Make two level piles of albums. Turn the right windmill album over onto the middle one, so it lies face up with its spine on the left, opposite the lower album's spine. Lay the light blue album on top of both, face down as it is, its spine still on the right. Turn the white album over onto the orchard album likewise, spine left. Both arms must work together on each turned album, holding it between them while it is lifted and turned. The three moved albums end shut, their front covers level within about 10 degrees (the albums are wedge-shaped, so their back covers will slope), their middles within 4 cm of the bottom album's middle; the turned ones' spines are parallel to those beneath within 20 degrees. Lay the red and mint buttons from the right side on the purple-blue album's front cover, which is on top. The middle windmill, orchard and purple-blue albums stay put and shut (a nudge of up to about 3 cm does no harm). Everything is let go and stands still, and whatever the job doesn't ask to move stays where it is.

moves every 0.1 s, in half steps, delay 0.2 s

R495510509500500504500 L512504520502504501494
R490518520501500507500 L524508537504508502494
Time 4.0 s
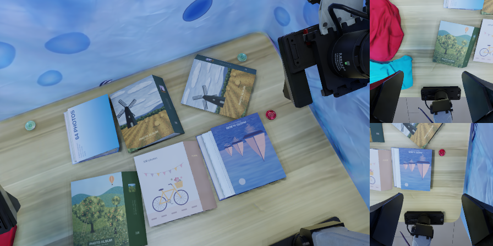C571 R551614307481587546593501537087 L429613253484588545593499536087

R484540541500500513500 L552522578505514503484
R474554561503498521500 L573530612509518505487
R467566573503498529500 L588538630512518504481
R463568582506496532500 L591542634513516502488
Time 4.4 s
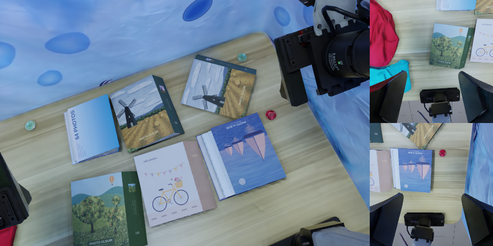C571 R551619310480587545593502536087 L435615259487588546596499528073

R460566583508496533500 L594546629513512502483
R460564583510498534500 L600546625515510501489
R461564581510498534495 L605552619513510500484
R464566580510498532495 L608558614513510500490
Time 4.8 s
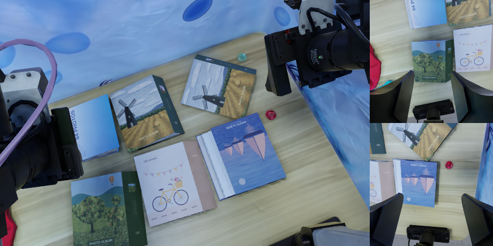C571 R548633319471586542592513536087 L453624278495587549599499512052

R464566578510498532500 L609566607512510499485
R465566577510496532500 L613574600511508501490
R464564578512496533500 L611584595509508500486
R466564579513496531500 L611590590509508500491
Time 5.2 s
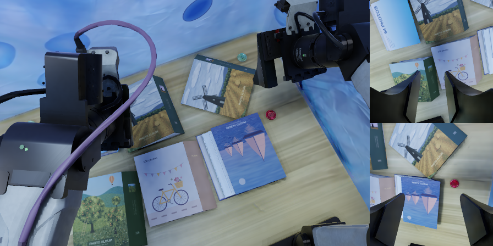C571 R545647328462582542590524536082 L472635293500586551600499501033

R463560582518496531500 L603604584507506499487
R463556586520496531500 L598612581504506500491
R462554588520494531500 L585624575504504500489
R462554588521494529500 L577632573504504502493
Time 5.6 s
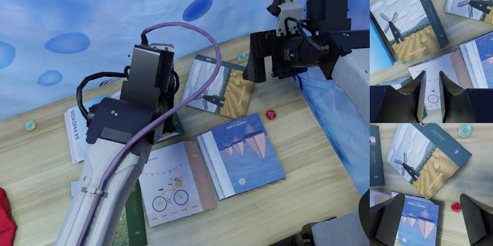C571 R541661338453577544587532537082 L490651304504586550600499493017

R466558575516496526500 L562628577506502501494
R469562561511496523500 L554624579507502499500
R475544544508496520500 L540590572510502498495
R481528533508498515500 L533550568513502497500
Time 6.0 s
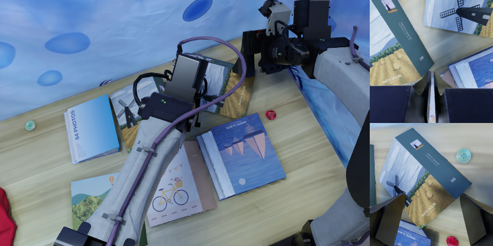C571 R537675350446569547583539539082 L501678313505589545599500488002

R485506521507498513500 L526504554515500497500
R488494514505498512500 L522480545518500496500
R490496506503496511500 L519482530513500497500
R490498502500496509500 L514488521510500498500
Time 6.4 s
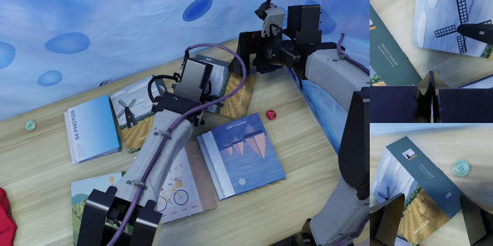C571 R536679354444566549583540540082 L503686318506588547599500487000

R490500502500496509500 L513488518507500499500
R491500500498498508500 L511490517507500499500
R493500501499498506500 L511490514
R496498500 L506496510
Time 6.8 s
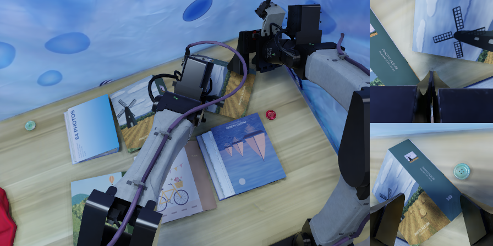C571 R535679354443565549582541541082 L504686319507587548599500487000

L502502505
L499506502
L497506501
L498504499
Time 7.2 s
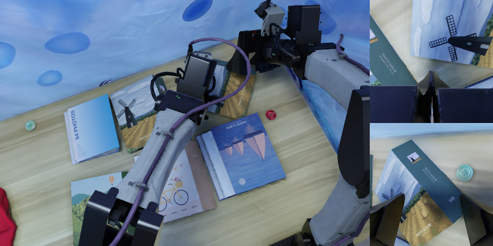C571 R534679354441564549580543541082 L505684321507586551599500487000

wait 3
R498512499 L501510503
R496522495 L503520504
R496528494 L504524506
R496530491 L504526506
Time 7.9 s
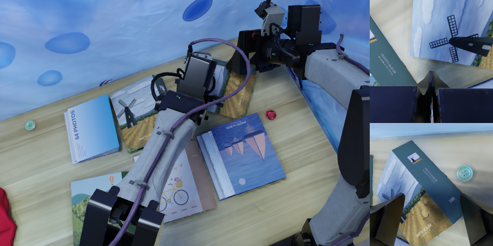C571 R534679354440564549580543542082 L505686321507586551599500487000

R496520491 L504518509
R493512492 L504508513
R493508487 L502500519
R496508482500500500500 L495496518
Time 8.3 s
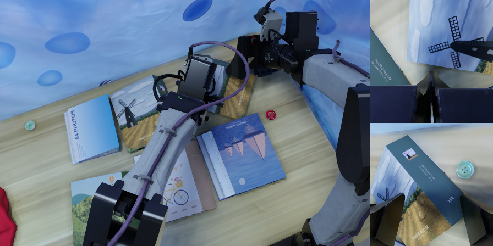C571 R534683353441564549580543541082 L506689322506586550599500487000

R499506475497502501500 L486498518502498501500
R500506469494502504500 L481498524504496500500
R502504461491502504500 L480498530507496499500
R504502453487502507500 L475498536510494498500
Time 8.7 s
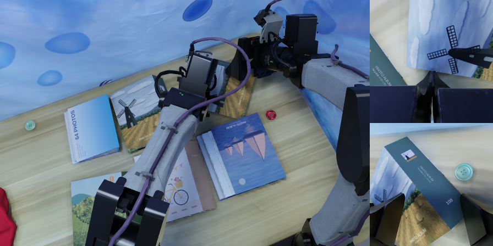C571 R534684353440562551580542543082 L506689324506586550599500488000

R505502442485502508500 L469498543513492500500
R504502435484502510500 L467500544514490498500
R503500428482502509500 L464502549516488499500
R501502424481502511500 L461504550516486499500
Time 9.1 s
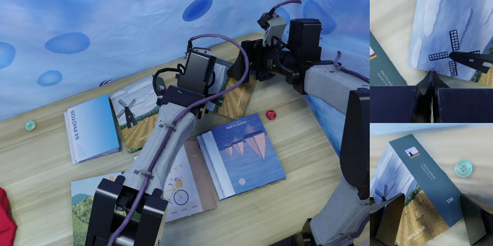C571 R535683352439559554579543543082 L505688327506585553599500489000

R494504419480502512500 L463506551518484500500
R490504414479502514500 L466508550518484500500
R487506415478502513500 L468510544515484501500
R485508418478502513500 L473512540513486500500
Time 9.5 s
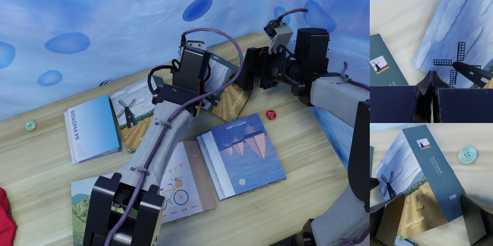C571 R537681345438555555578546542082 L502687334503580560600500495000

R485510423476500512500 L476514535511488501500
R485512425476500512500 L478514529509488500500
R484512429477500511500 L482516527507490499500
R485512432477500511500 L482518522505490498500
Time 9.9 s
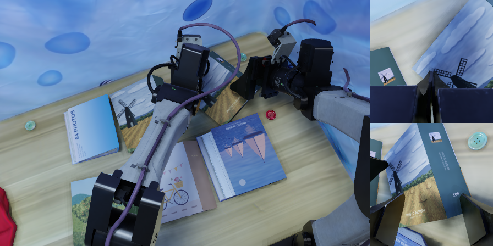C571 R536680340436553556577549541082 L501686338500576565600501499000

R494508445476500508500 L478514513503492499500
R503504459477498506500 L471512503500494500500
R508500466478498504500 L472506493498492499514
R513494471479498503500 L474498485497488496506
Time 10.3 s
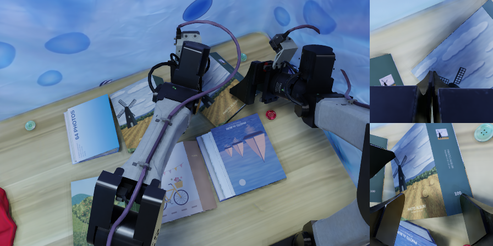C571 R536680337435552556575552540082 L501686341499573568600500502000

R514480487481498502500 L486490466496478491505
R515464501486496502500 L499482445494472486500
R512460520490496502500 L509480433491466482505
R512460538 L525476430491464482505
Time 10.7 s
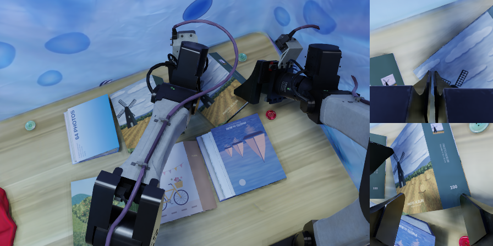C571 R539679336435555552575557534082 L500686340496573568599496510004

R506476532498494499500 L533474440495472484500
R502492519494494499500 L527476451495478488500
R500498504494494499500 L510476463495486493500
R500494500 L494476472496490495500
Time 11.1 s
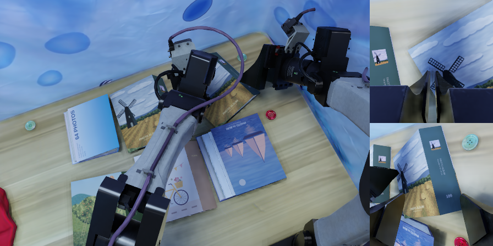C571 R540675342434555552575557534082 L505686334492575566596489524007

R500490500 L491476473496494498500
R500490500 L491476473
R499490502 L490476475
R499488502 L492476476
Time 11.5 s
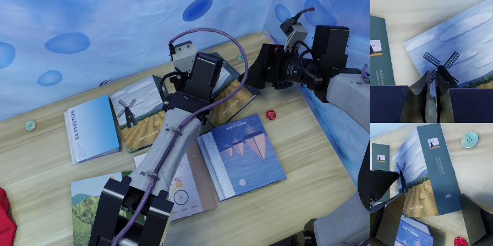C571 R540676342434556550574559533082 L506686334491575565595487528007

R499490502 L494476481
R500494500 L497476492
L499484497
hold
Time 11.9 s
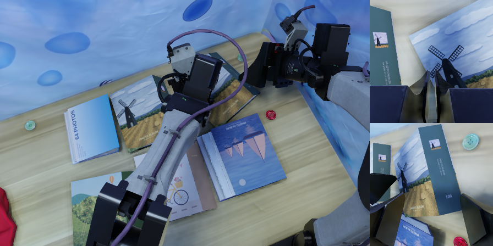C571 R540675342433556549574558534082 L505684331490576564595488529007

L501506498
L500506500
L500506500
L499504502
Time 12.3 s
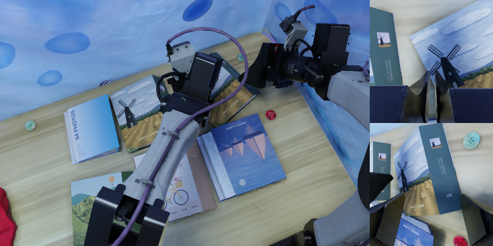C571 R540675342433556549574558534082 L505682330490576564595488529007

L499504502
L499504502
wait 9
R496506498503502499500 L486508502495516509500
R491514495504500497500 L470512501492532516500
R490524493 L462520499490542520492
R487534486503502495500 L458528499487548520492
R488544485 L466530501491536513500
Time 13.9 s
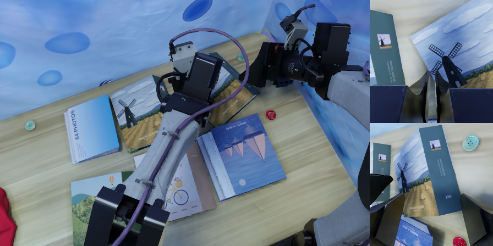C571 R540674343433555550574557536082 L503683330492577563598495520001

R488546485 L485526503495526506500
R489540490 L500528504497516501500
R492540489 L508526506499512497500
R491540487495504497500 L511526510499508497500
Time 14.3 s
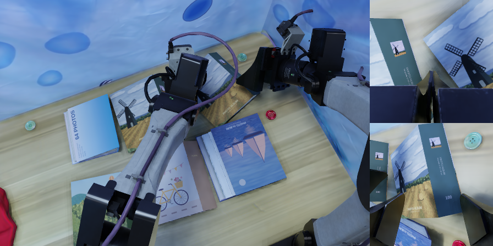C571 R539677342433555551574556537082 L498686329494579561600502508000

R489542483493502496500 L514528512497508496500
R488542476492504498500 L513528518497508496500
R487544469490504497500 L513524527499508497500
R488542462490504497500 L511516539504508497500
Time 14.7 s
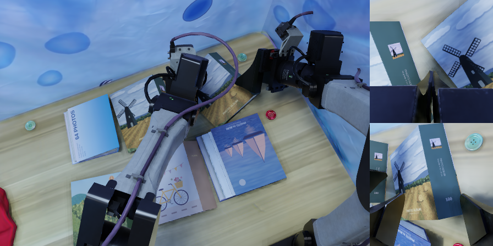C571 R538678341433554552574555538082 L498687330494579561600502507000

R490532463492506498500 L510508546506508496500
R490522466496506498500 L507506548509508496500
R490516463496506498500 L502510548509508496500
R487516460494506499500 L501512547509506496500
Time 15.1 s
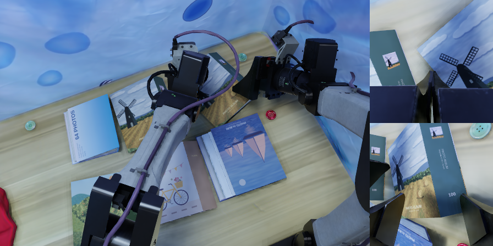C571 R537681338433555551574556537082 L499688333495578563600502506000

R486516457491504500500 L501512547511506497500
R487518460488504501500 L502514539509506496500
R488518462488504501500 L503516533507506495500
R488520462487502500500 L503518529505506496500
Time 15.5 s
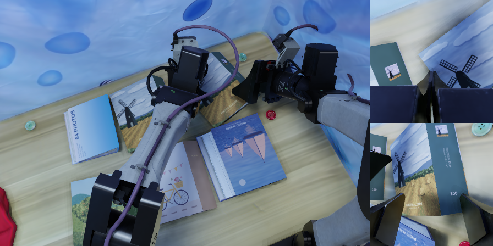C571 R537681336434553553575555537082 L499687338495575566600502504000

R488520462487502500500 L502518526505504496500
R490520463487502500500 L503518524503504495500
R490520463487502500500 L503520521502504496500
R496512473487502498500 L495516513500504496500
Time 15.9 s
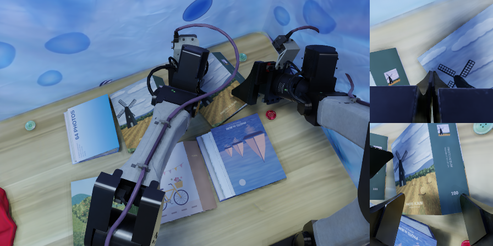C571 R537680336434553554575555537082 L499687339496574567600502504000

R503506481487502498500 L487514504500504496500
R507502486487502498500 L488506496498500495514
R510496489487502498500 L490498488497496492506
R515486501491500500500 L500488469496484487505
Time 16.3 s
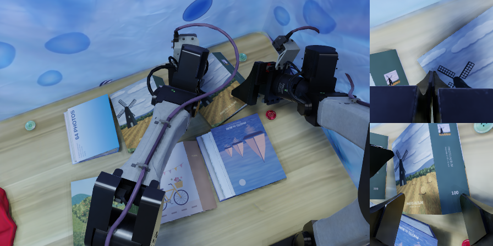C571 R537680335434554553575556536082 L499687340496573568600502504001

R522474514 L518478451492474480500
R522468527501498498500 L532476447494466477505
R517472529503496499500 L546470449497462476505
R508492515498494499500 L547470461499468479505
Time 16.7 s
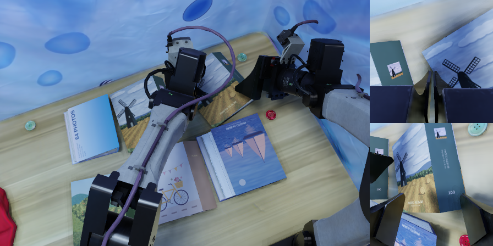C571 R540676339435554553575556534082 L499687335493576565599497515004

R504508506496494500500 L534472473501472485500
R500522496491496500500 L513474484501480489500
R498526490491496500500 L497476492501486494500
R498522490492498498500 L494474495502492496500
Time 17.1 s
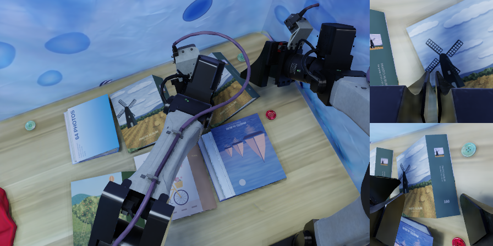C571 R541671343434552554575555537082 L506686330490577564596490527008

R499518493494498499500 L495474497502494496500
R499518493494498499500 L495472497
R498518495494498499500 L496472495
R500516496 L496474498
